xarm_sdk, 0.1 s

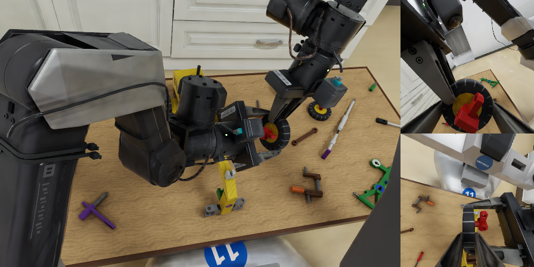R 268 -69 565, -17 26 -95, -21 93 30, 16. L 253 -58 537, 21 -93 -30, -92 -8 -39, 66. Camera -39 181 992, 54 -20 -81, -19 -97 12
right.set_servo_cartesian([268.2, -69.1, 565.1, 162.7, -5.8, -165.7])
right.set_gripper_position(143)
left.set_servo_cartesian([252.9, -57.8, 537.0, -127.1, -60.4, -133.7])
left.set_gripper_position(592)

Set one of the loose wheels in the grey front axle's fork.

right.set_servo_cartesian([268.4, -69.2, 564.9, 162.8, -5.9, -165.7])
right.set_gripper_position(0)
left.set_gripper_position(708)
